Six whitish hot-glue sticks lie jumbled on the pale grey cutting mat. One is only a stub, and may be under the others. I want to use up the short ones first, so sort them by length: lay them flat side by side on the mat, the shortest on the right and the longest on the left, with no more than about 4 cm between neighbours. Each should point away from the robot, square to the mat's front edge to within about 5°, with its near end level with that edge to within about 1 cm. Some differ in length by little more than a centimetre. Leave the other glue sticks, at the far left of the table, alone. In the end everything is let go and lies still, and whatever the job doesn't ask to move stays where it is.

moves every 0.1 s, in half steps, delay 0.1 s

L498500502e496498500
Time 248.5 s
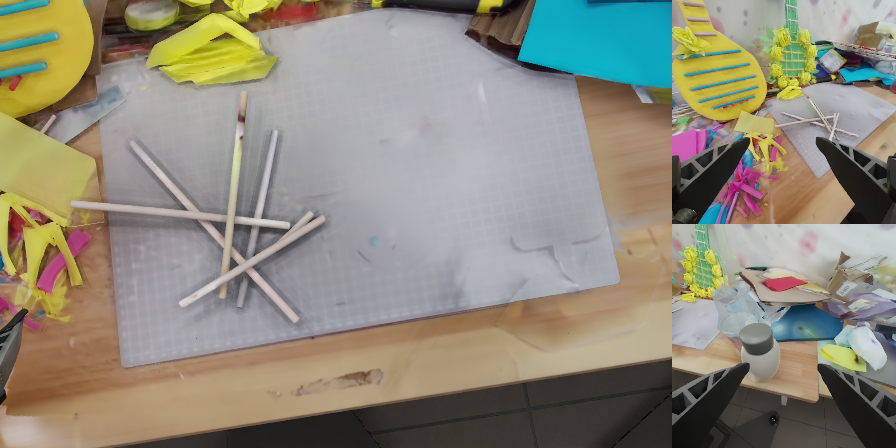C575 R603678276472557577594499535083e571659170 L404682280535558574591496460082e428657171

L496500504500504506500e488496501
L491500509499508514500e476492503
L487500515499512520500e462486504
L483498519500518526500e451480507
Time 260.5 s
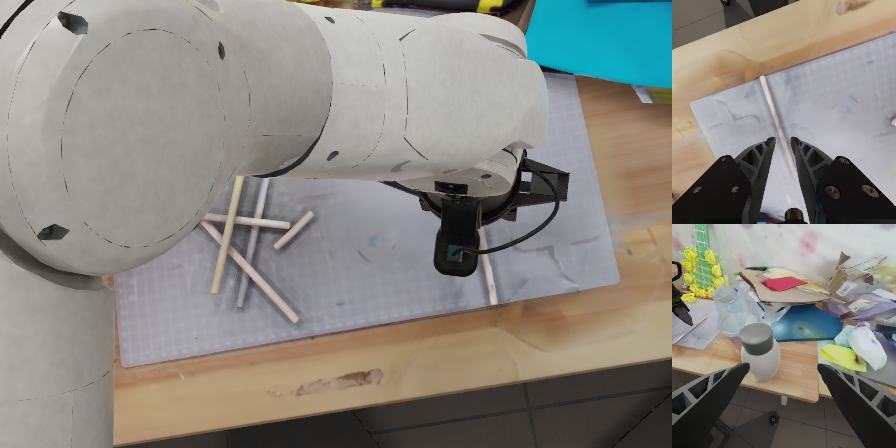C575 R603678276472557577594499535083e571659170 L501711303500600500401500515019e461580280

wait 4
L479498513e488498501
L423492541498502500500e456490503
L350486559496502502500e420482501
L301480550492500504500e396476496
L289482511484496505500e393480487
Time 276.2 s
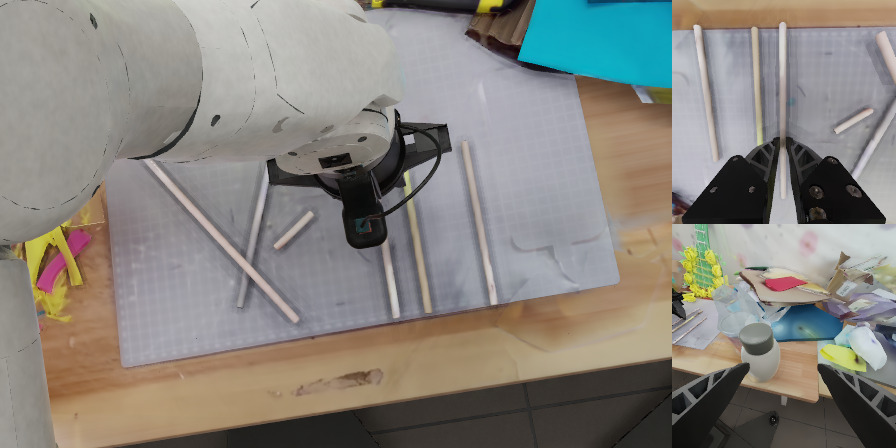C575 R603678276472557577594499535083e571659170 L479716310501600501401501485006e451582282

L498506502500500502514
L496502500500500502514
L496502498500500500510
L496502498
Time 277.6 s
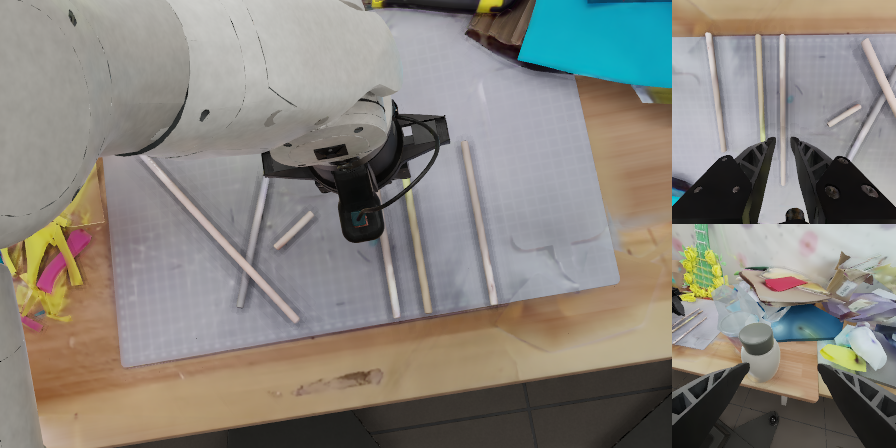C575 R603678276472557577594499535083e571659170 L478712310501600501401501485019e449578280

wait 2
L474496498498490502500e486494497
L412492495498464502500e452482491
L347488485498438500500e417470479
L328488462496426498500e400468468
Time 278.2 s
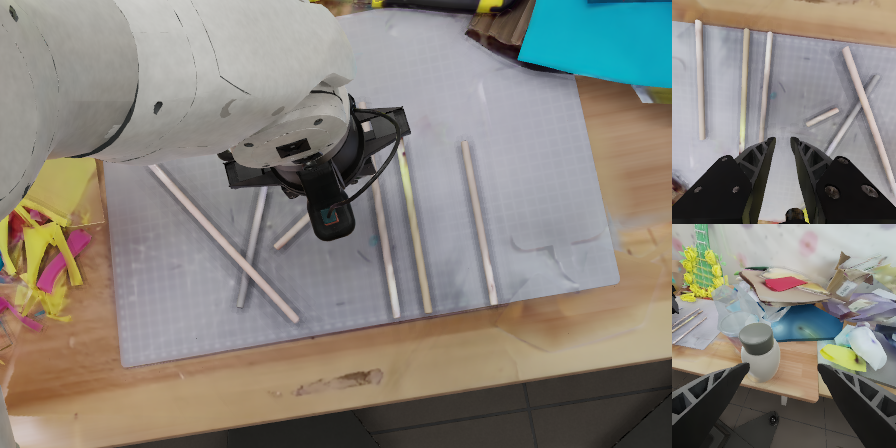C575 R603678276472557577594499535083e571659170 L466710309501600500406501466019e443576279

L355492445494430498500e410474464
L411498453496454498500e441486474
L465500478498484500500e477494489
L494500496
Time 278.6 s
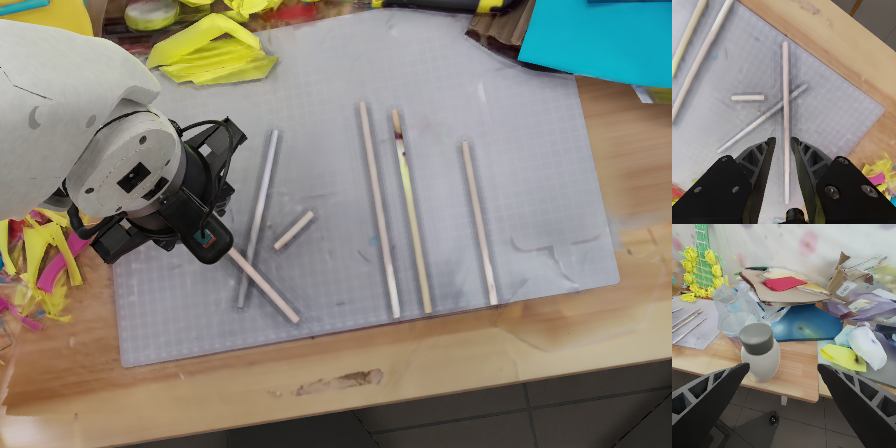C575 R603678276472557577594499535083e571659170 L441709301503600498427500432019e428571273

hold
hold
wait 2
L500510500
L500518498
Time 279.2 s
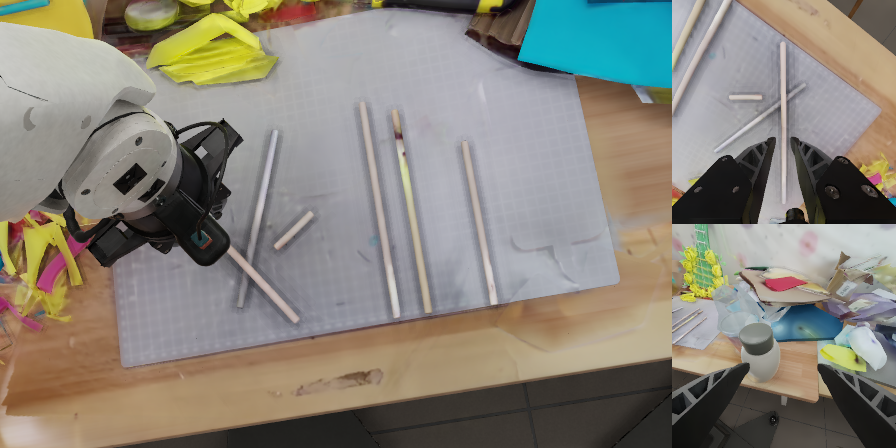C575 R603678276472557577594499535083e571659170 L441709301503600497427500431019e427572273

L500522498
L500520500
L500518500
L500516502
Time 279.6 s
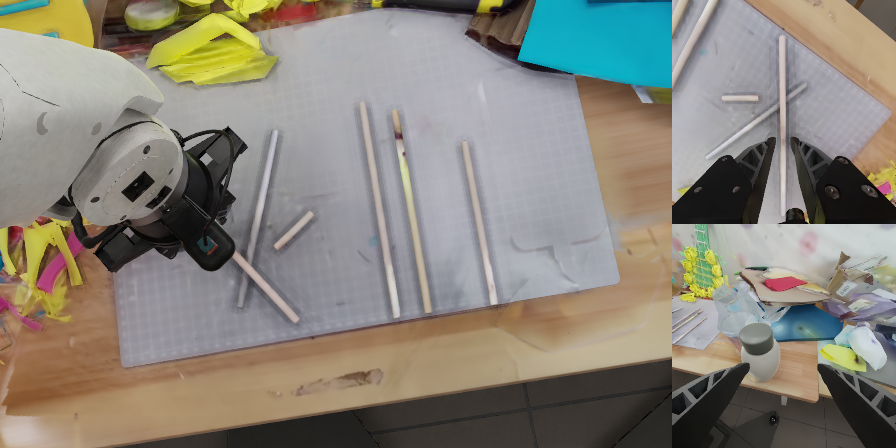C575 R603678276472557577594499535083e571659170 L441713300503600497427500431019e427575275

L500512502
L500510500
L500508500
L500504500502500500481
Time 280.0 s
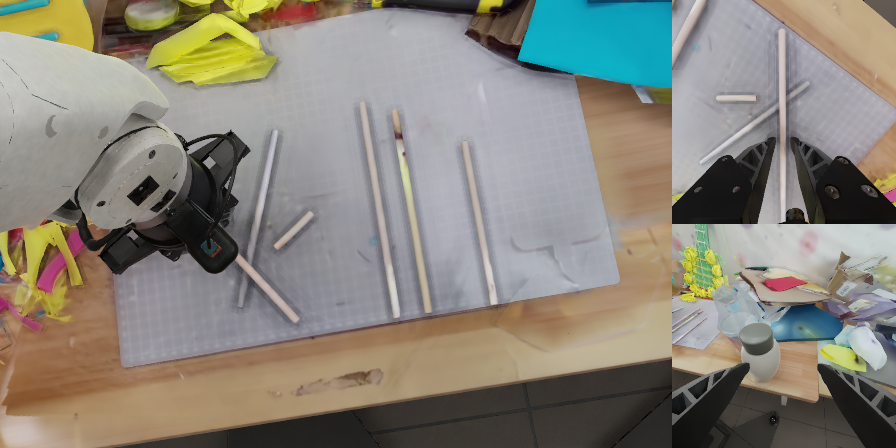C575 R603678276472557577594499535083e571659170 L441715300503600497427500431019e428577276

L500502502502500500481
L500502498500500500493
L500502498500500500494
L500502498500500500494
hold
L500488498500500502494
L500476498502500504494
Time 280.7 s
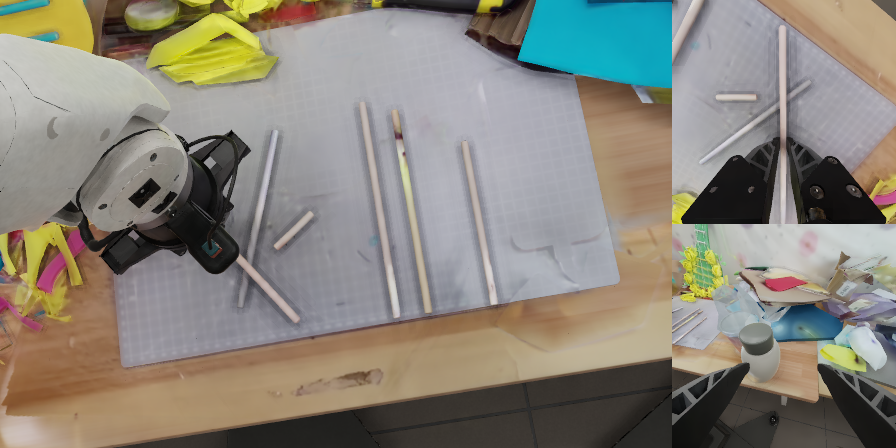C575 R603678276472557577594499535083e571659170 L441715301502600498427500431007e428576276

L500470504504500504494
L500474502
L498486500
L496494500
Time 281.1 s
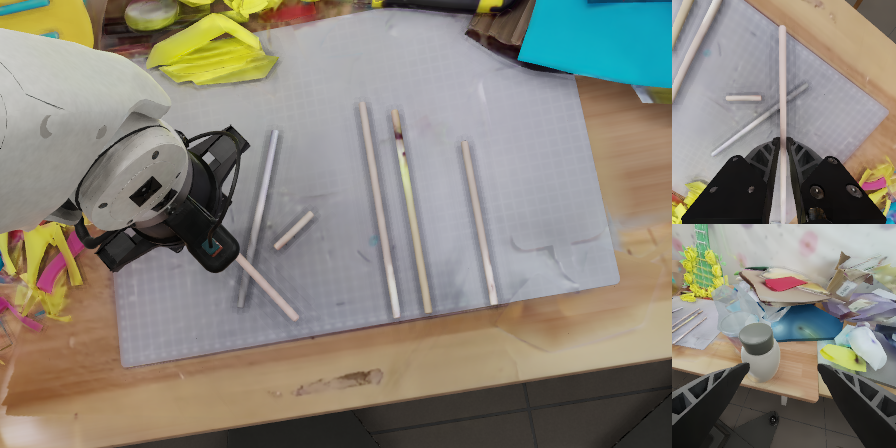C575 R603678276472557577594499535083e571659170 L442711301501600500427500431007e428573274

L496498500
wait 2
L515498509502510500494e510500503
L559498526502536500494e535506514
L610502539502564500494e561516524
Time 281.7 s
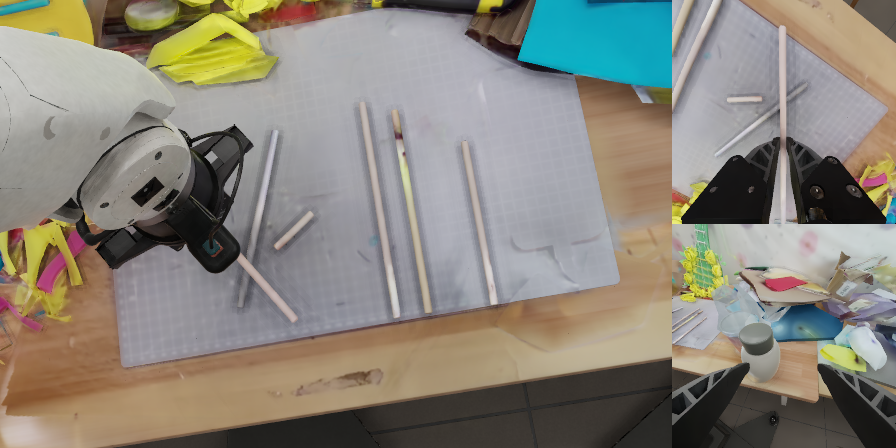C575 R603678276472557577594499535083e571659170 L446710303500600500419500441007e432573275

L634504538500574500494e573522526
L629504526500568498494e569524522
L589504515502544498494e545518513
L538504504500516500494e518510505
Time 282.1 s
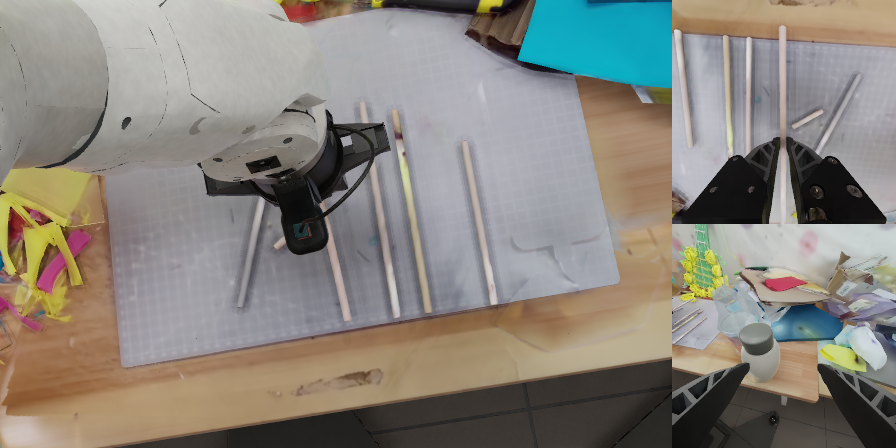C575 R603678276472557577594499535083e571659170 L469711308500600500402500481007e443576279

L508502500
hold
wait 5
L500508500
L500516500
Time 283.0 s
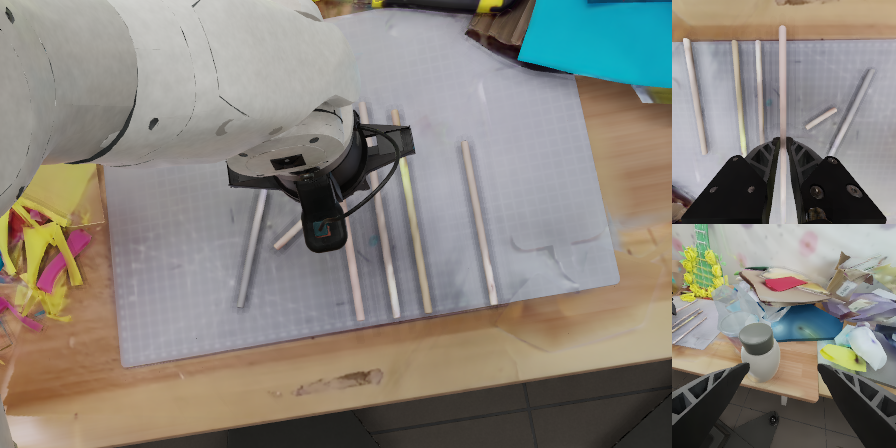C575 R603678276472557577594499535083e571659170 L471711308500600500401500485007e445577280

L500518502
L498516502
L498516502
L498512502
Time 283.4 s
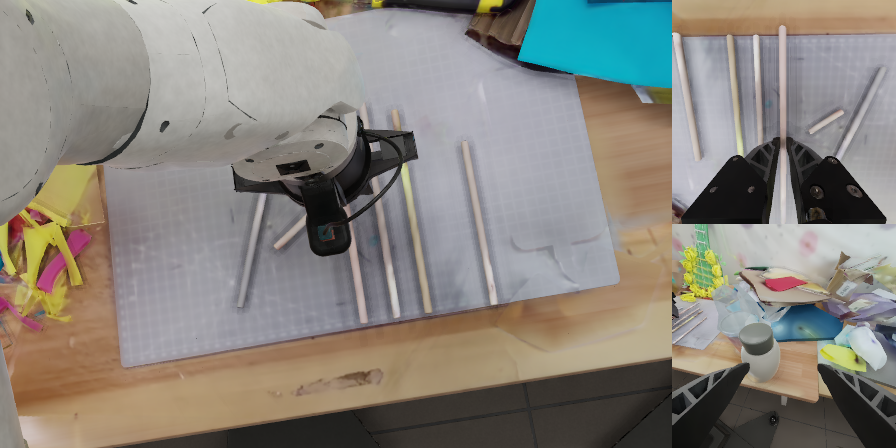C575 R603678276472557577594499535083e571659170 L472715308500600500401500485007e446580281

L498508502
L496508502
L496504502500500500514
L498502502500500500514
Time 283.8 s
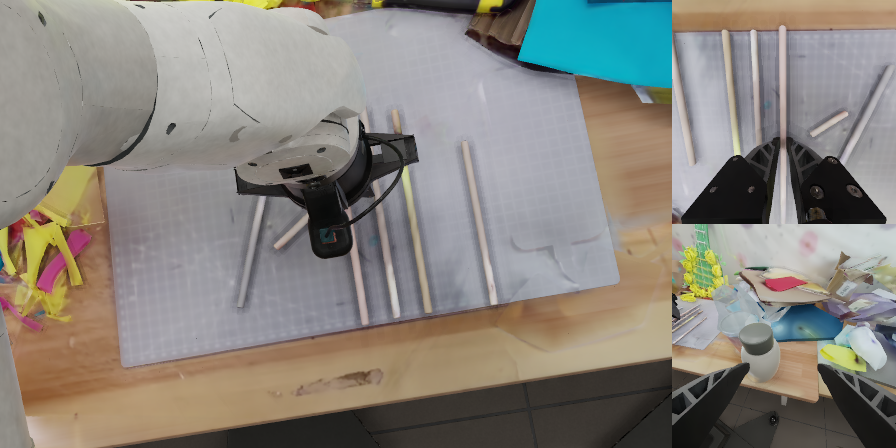C575 R603678276472557577594499535083e571659170 L472716308500600500401500485008e446581281

L498500502500500500510
hold
hold
hold
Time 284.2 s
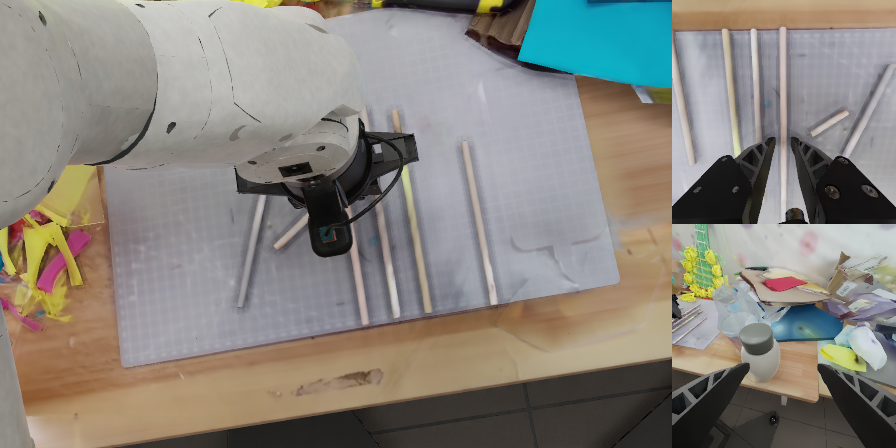C575 R603678276472557577594499535083e571659170 L472717308500600500401500485019e446581281

hold
L498492500
L498482500
L500474500502514500500
L500472500500530500500
L500480498500522500500
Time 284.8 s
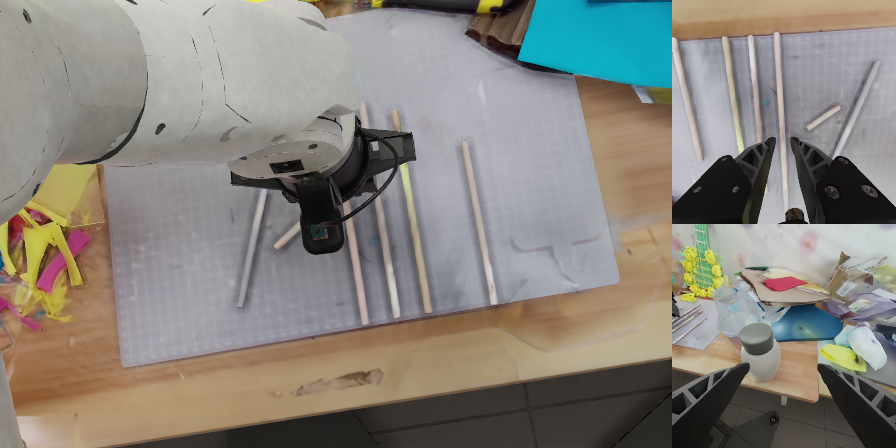C575 R603678276472557577594499535083e571659170 L471713308500600500400500493019e446579280

L500492500500528500500
L502498498500544500500
L502498502500526500500
hold
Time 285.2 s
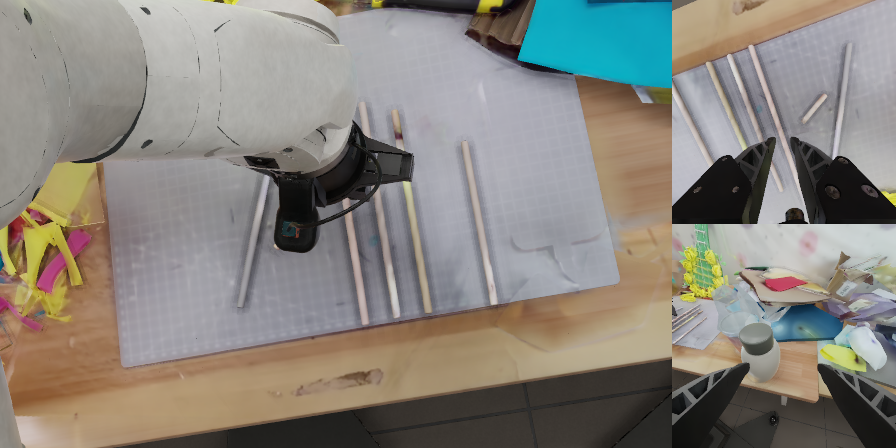C575 R603678276472557577594499535083e571659170 L471711308500600500402500518019e446577279

hold
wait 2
L454494497502500500500e476488493
L379488477e431472480
L368490458e419472475
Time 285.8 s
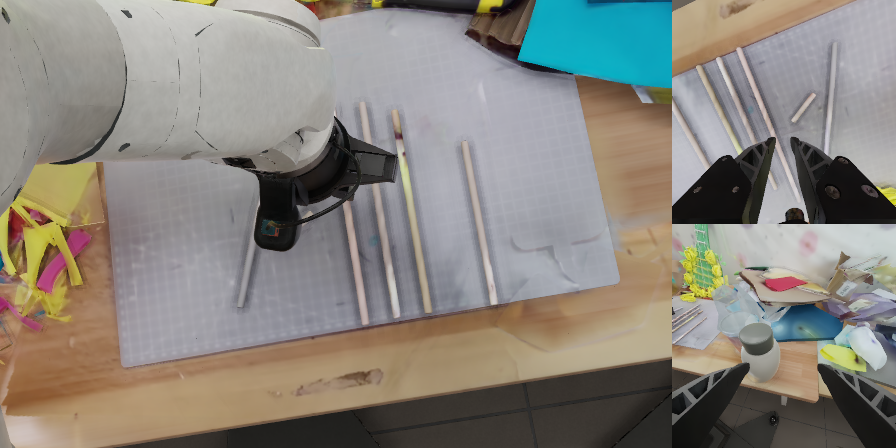C575 R603678276472557577594499535083e571659170 L459710307500600501402500519019e443575278

L438496468e461488486
L493500490
hold
hold
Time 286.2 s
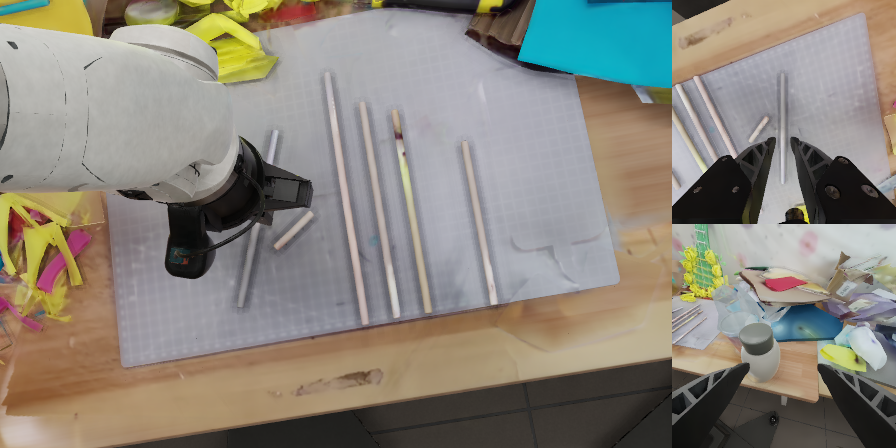C575 R603678276472557577594499535083e571659170 L452710303500600501402500518019e435573276

hold
L502510498
L500520498
L500522498
L502518500
L502518502
